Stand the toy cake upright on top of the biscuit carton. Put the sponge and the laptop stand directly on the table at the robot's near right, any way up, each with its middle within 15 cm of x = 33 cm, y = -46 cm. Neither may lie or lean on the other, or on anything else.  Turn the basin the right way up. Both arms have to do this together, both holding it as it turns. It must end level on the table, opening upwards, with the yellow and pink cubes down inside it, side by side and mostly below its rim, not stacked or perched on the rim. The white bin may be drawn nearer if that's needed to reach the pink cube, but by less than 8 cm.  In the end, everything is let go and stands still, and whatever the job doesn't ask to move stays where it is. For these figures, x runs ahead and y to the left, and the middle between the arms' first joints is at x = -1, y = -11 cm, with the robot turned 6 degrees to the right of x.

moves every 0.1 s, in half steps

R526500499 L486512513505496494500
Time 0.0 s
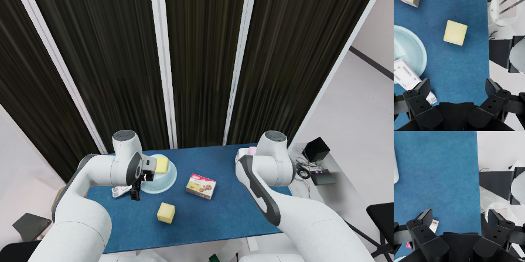C546 R566707358498600495500495400085e566618244 L441707358499600494500494400085e441618244

R550500500 L471524525509492491500
R581500499502500500500 L455540539514488485500
R599502499 L444556546514486481500
R607502498 L442564548513486477500
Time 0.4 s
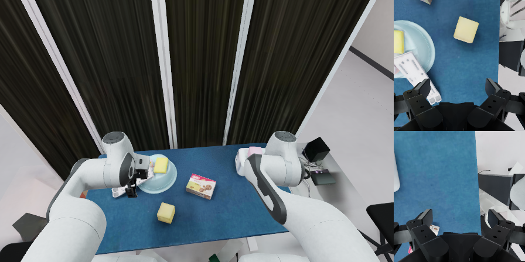C546 R576707357498600495499495400085e566618244 L435710363505600501506501400085e440617246

R607502500504498498500 L444566548513486477500
R604502502 L446566550513486477500
R604504504 L446564552515486478500
R604504506502496498500 L446564552515486478500
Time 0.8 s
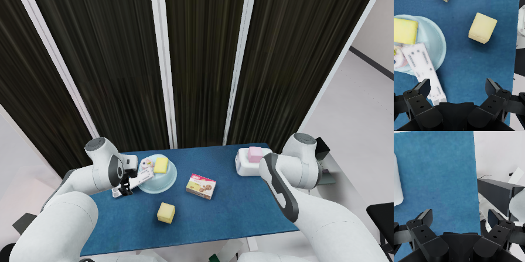C546 R591707357498600497499497400085e566618244 L426718370516598510514507401085e437614254

R606506506502496498500 L444564552513486477500
R606506506 L446564552512488479500
R608506504502498498500 L445564554512488479500
R608506504 L447560560512488479500
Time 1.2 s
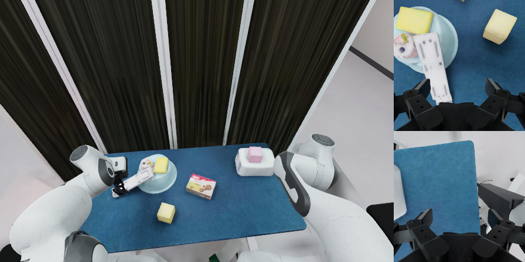C546 R605707357498600499498499400085e567616248 L418725376526595519523513404085e434612264

R608506504502498496500 L445560562510488479500
R608506504 L444564564510488481500
R604506506 L447566562508490483500
R580506505 L458556550505494491500
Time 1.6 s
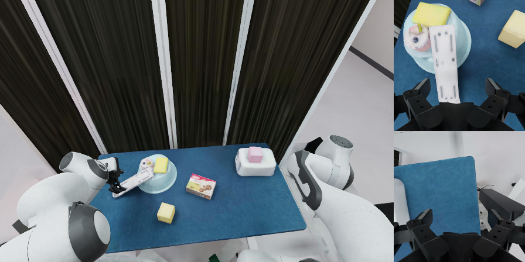C546 R619707357498600500498500400085e568615252 L411732383536589527532515406085e431611278

R568508506 L467556543503496494500
R558508505 L475554539502496496500
R552506504500496498500 L480552536502498496500
R548506502 L483548528502498496500
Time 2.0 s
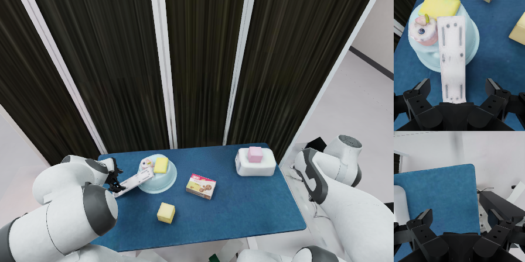C546 R626707357498600500498500400085e570613256 L408739388539587530535516408085e431612289

R536504500 L487542523
R524504501 L494536517
R516504502 L498532514
R512506501 L501530512
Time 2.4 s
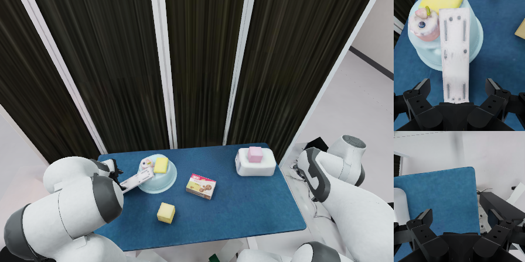C546 R629707357498600500498500400085e570613257 L407743390539587530536516408085e432613296

R512506501 L503528512
R512506501 L503528510
R512504499 L501526510
R508504499 L501520508
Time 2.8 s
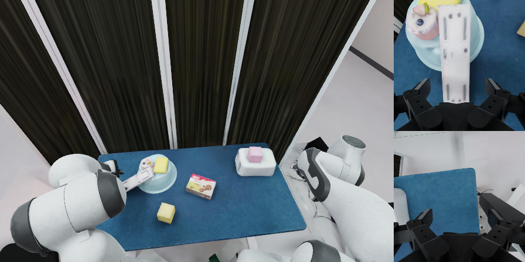C546 R630708357499600500499500400085e570613258 L408745390539587530536516408085e433613299

R506502499 L501516508
L501512508
L501510506
L501510506
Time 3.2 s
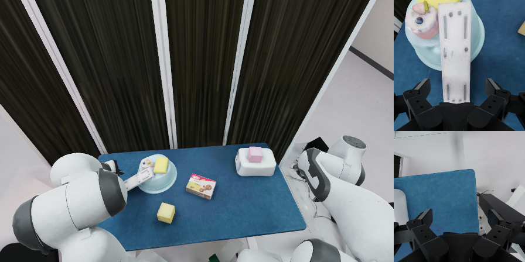C546 R630708357499600500499500400085e571613258 L408746391539587530536516408085e433614300

L502510504
L502508504
L502506502
hold
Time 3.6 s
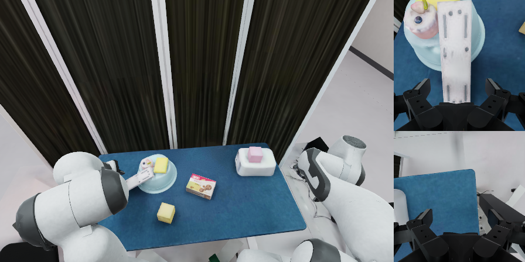C546 R630708357499600500499500400085e571613258 L408747391539587530535516408085e433614301

hold
hold
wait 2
L504508504
L505516511498498498500
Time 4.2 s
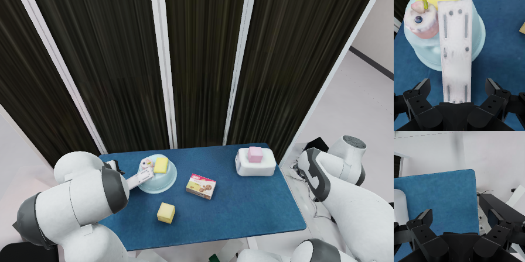C546 R630708357499600500499500400085e571613258 L408748392539587530535516408085e434614302

L508526515
L508534517
L512540517496500502500
L514542516
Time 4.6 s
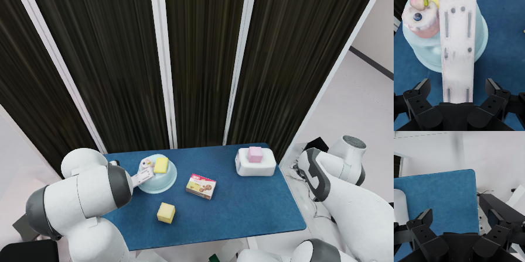C546 R630708357499600500499500400085e571613258 L409751393540587530536515408085e435616307

L515542514
L515540514
L513540514
L513540514
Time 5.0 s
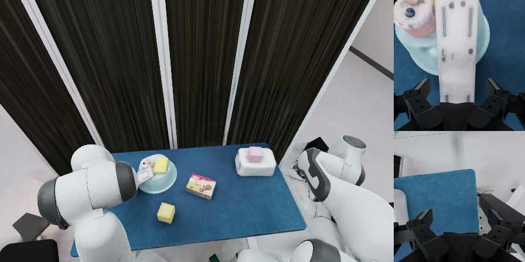C546 R630708357499600500499500400085e571613258 L412756395540587529536515408085e436618312

L513538512
L511536509
L505526507
L502516504
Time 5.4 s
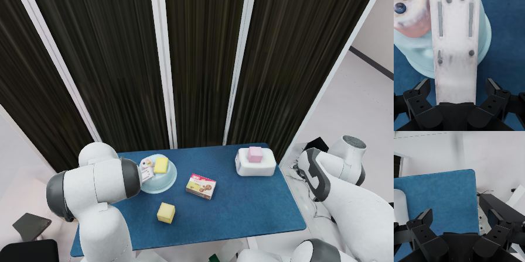C546 R630708357499600500499500400085e571613258 L414760396541587529536514408085e438620316

L498508504
L498504502
L498504502
L498504500
L498504500
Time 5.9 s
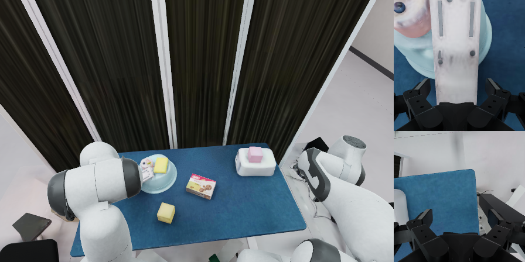C546 R630708357499600500499500400085e571613258 L414761397540587529535514408085e438620317

L496504500
L496504498498498502460
L496502498498498500460
L498502498498500500460
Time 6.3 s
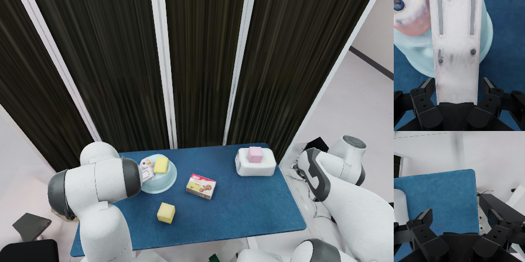C546 R630708357499600500499500400085e571613258 L413761397539587529536515408068e438620317

L498500498498500500460
L500500498500500500460
L502500498498500500460
L502500498498500500460
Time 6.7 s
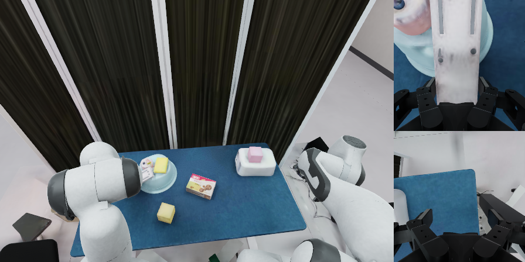C546 R630708357499600500499500400085e571613258 L413761397539587529536515408061e438620317

L502500498498500500460
hold
hold
hold
hold
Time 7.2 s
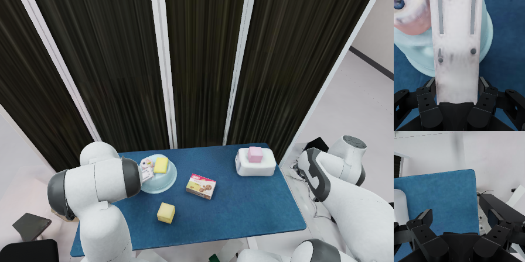C546 R630708357499600500499500400085e571613258 L413761397539587529536514408061e438620317

L499484494
L495468487
L492452483500500502490
L490436481500500504490
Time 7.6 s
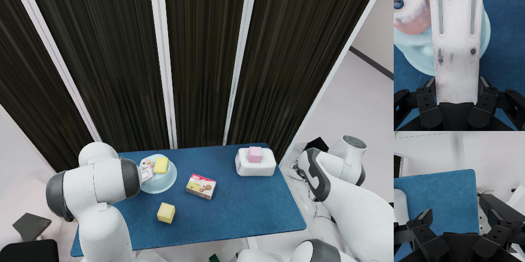C546 R630708357499600500499500400085e571613258 L413760396539589526535512407061e437620316

L489420473494498515490
L490408467487498525490
L522412462485498526490
L553422460487498525490
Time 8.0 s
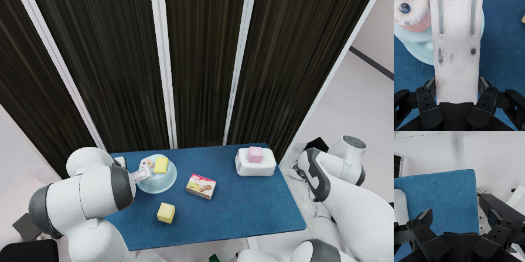C546 R630708357499600500499500400085e571613258 L409751393527595517533507406061e436615306

L583446459494500517490
L597470459499500510490
L603486460502502504490
L601496459
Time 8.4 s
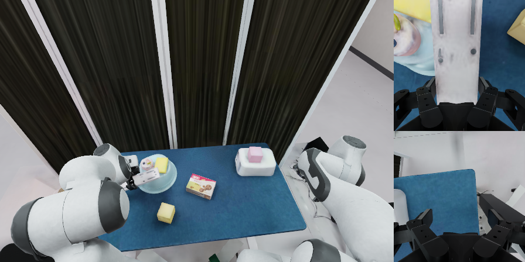C546 R630708357499600500499500400085e571613258 L423746389518598512531506405061e436612294

L597498463502502502490
L595498465
L594496467502502500490
L594496467502502500490
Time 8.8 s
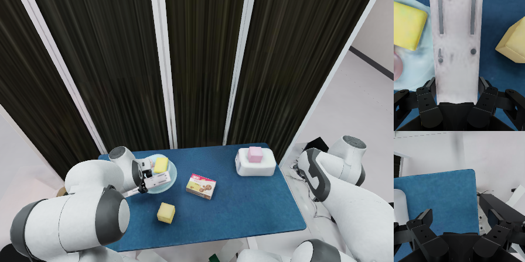C546 R630708357499600500499500400085e571613258 L435747385516598510529505405061e437611291

L594496469502502500490
L594496469502502502490
L592496468
L592498468502502500490
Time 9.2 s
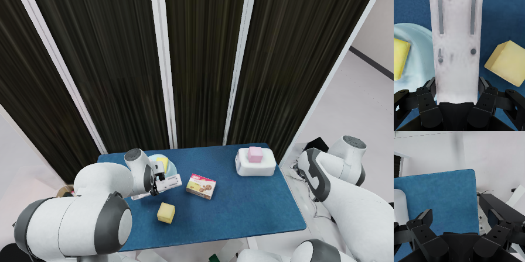C546 R630708357499600500499500400085e571613258 L450748382514599509528505404061e439611289

L590498468502502500490
L588498468502504502490
L588498470
L588498470502502502490
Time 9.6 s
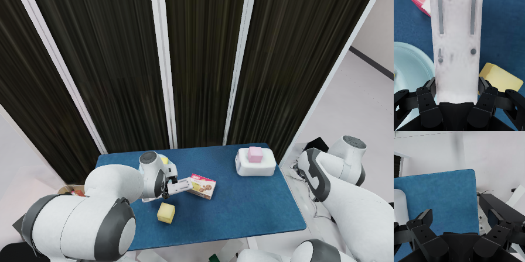C546 R630708357499600500499500400085e571613258 L464749379512599508525505403061e441611288

L588498472500502502490
L586500472
L586502474500502502490
L585506478
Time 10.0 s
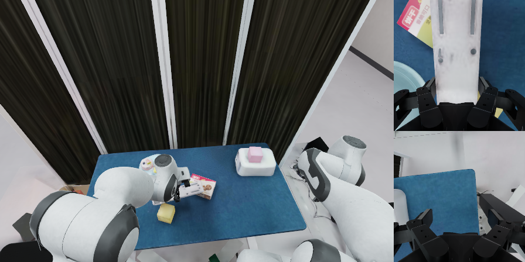C546 R630708357499600500499500400085e571613258 L478749374511599507524505403061e444611288

L587508480500502502490
L588508484500504502490
L590508488498504504490
L590508490
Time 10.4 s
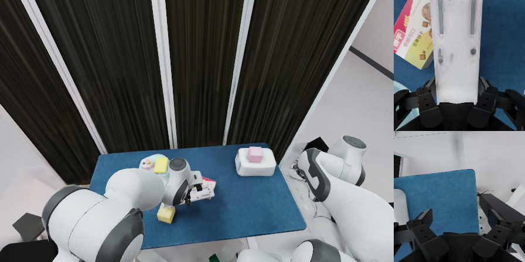C546 R630708357499600500499500400085e571613258 L494749370509599507521505402061e448611289

L590510490498502504490
L590510488
L590510488496502504490
L592510488496502504490
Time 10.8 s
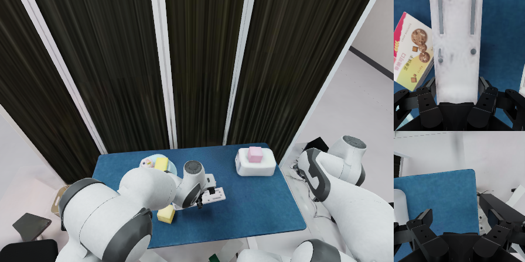C546 R630708357499600500499500400085e571613258 L506750367508599507520505402061e452612292

L590510488495502506490
L590510486493502505490
L590510486493502505490
L588508486493502505490
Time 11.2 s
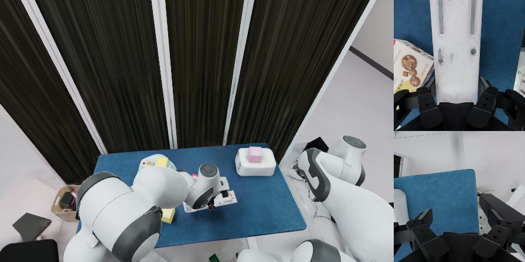C546 R630708357499600500499500400085e571613258 L522752364507600506518505402061e458614296

L588508488493502507490
L588508488493502507490
L590510488493502507490
L590510488493502507490
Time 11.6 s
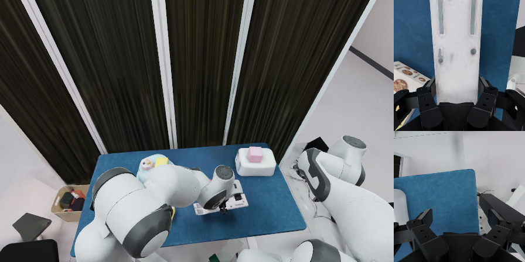C546 R630708357499600500499500400085e571613258 L536752360506600504516504401061e463616300

L590510490493502507490
L590510490493502507490
L589512492495502507490
L589514492495504507490
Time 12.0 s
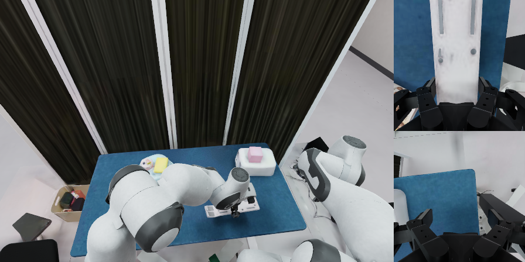C546 R630708357499600500499500400085e571613258 L549754357504600503514502401061e470620304

L587522492495504509490
L582530491495502509490
L559526499495500507490
L544536503495500506490
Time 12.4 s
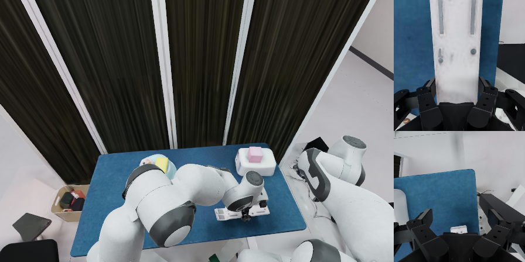C546 R630708357499600500499500400085e571613258 L561757354503600501512501401061e477625308

L531538508497500506490
L523540509497500506490
L521534508497500506490
L515530510
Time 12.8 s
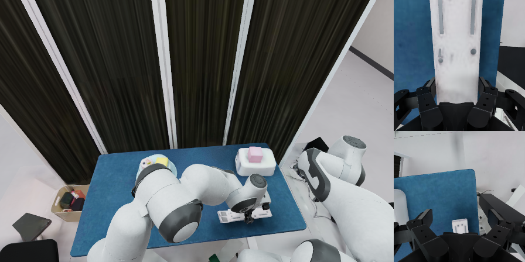C546 R630708357499600500499500400085e571613258 L565763353502600500512499401061e481629311

L509526511
L503522512
L501520512
L500518514
